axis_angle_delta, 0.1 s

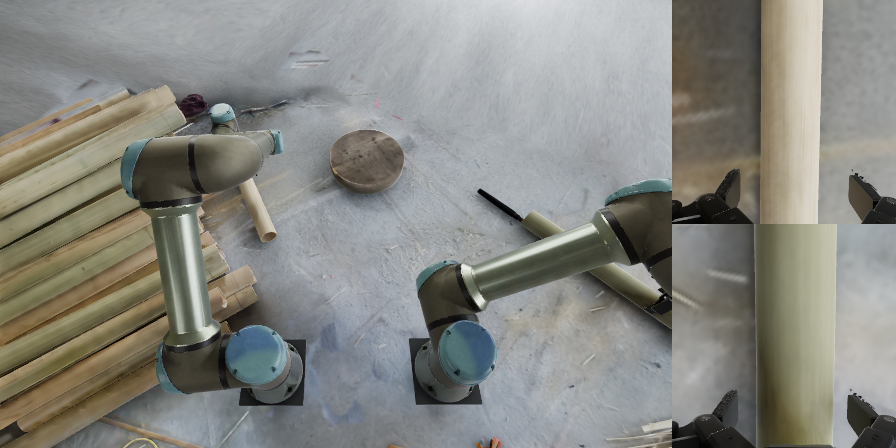R 208 -928 47, 0 0 -100, 65 -76 -1, 88. L 706 407 79, 0 0 -100, 41 -91 0, 87. Camera -162 35 1107, 54 2 -84, 0 -100 -2

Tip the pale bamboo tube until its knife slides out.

right position: 0.0 0.0 0.0
left position: -0.1 0.0 -4.6; rotation: 0.06 0.90 -0.44 0.1
